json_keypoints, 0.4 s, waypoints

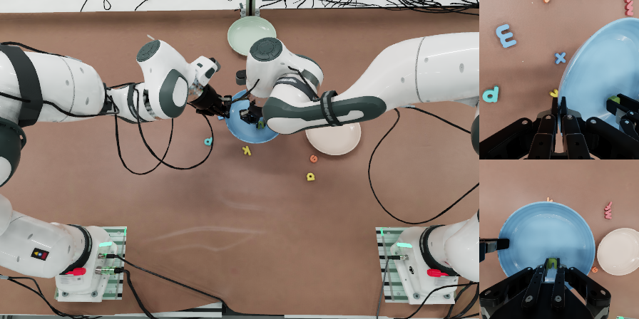R 384 -24 151, 0 0 -100, 17 -99 0, 22. L 412 88 156, -1 -46 -89, -1 -89 46, 5. Camera -50 26 1044, 33 2 -94, 0 -100 -2
{"right": {"points": [383.5, -24.0, 270.8, 380.2, -3.5, 150.8, 387.1, -44.5, 150.8]}, "left": {"points": [413.1, 143.1, 262.1, 412.4, 76.6, 161.5, 412.5, 99.2, 149.7]}}

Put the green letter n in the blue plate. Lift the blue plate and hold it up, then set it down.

{"right": {"points": [383.5, -24.3, 272.4, 381.9, -14.3, 152.4, 385.3, -34.5, 152.4]}, "left": {"points": [413.1, 143.1, 262.1, 412.4, 78.9, 160.3, 412.5, 96.8, 150.9]}}
